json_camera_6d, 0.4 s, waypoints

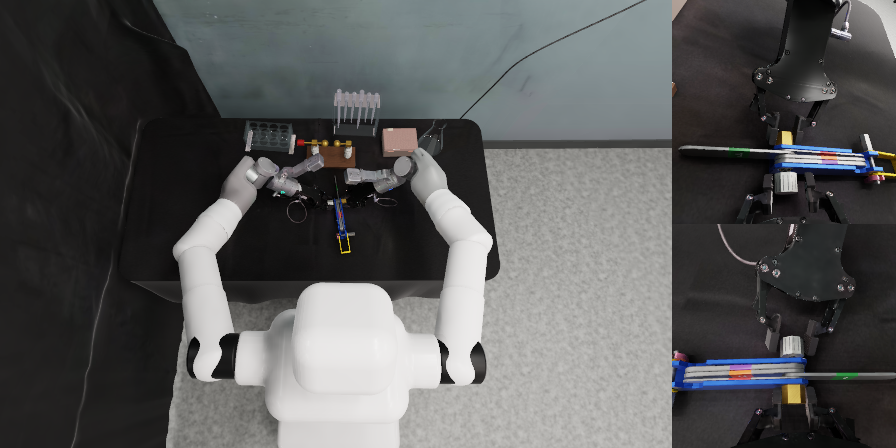R 35 -78 1321, -72 32 61, -14 -93 33, 21. L -28 -71 1313, 78 30 55, 14 77 -62, 32. Camera 1245, 1 -33 -94
{"right": {"position": [0.035, -0.078, 1.321], "rotation": [-0.680, -0.151, -0.718, -0.140, -0.934, 0.329], "gripper": 0.021}, "left": {"position": [-0.028, -0.071, 1.313], "rotation": [0.607, -0.560, -0.564, 0.137, 0.773, -0.619], "gripper": 0.032}}

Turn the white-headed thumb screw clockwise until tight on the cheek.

{"right": {"position": [0.035, -0.078, 1.321], "rotation": [-0.680, -0.151, -0.718, -0.140, -0.934, 0.328], "gripper": 0.000}, "left": {"position": [-0.027, -0.075, 1.314], "rotation": [0.597, -0.609, -0.522, 0.140, 0.720, -0.680], "gripper": 0.012}}
